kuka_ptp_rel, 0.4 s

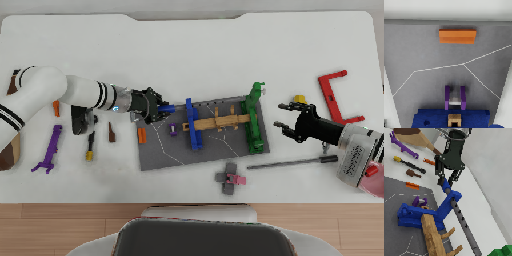R joints -4 84 -103 -76 122 58 -137, 321 -204 178, 46 75 -48, 82 -16 55, 39. L joints -39 -91 125 63 85 56 -291, 364 87 114, 7 -59 -81, 99 14 -1, 22. Camera 145 3 861, 22 1 -98, -2 -100 -2

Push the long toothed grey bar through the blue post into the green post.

R: GRIP(40.0)
L: PTP_REL {A1 5.21, A2 1.76, A3 3.58, A4 12.84, A5 9.62, A6 -9.58, A7 -7.49}
L: GRIP(16.3)
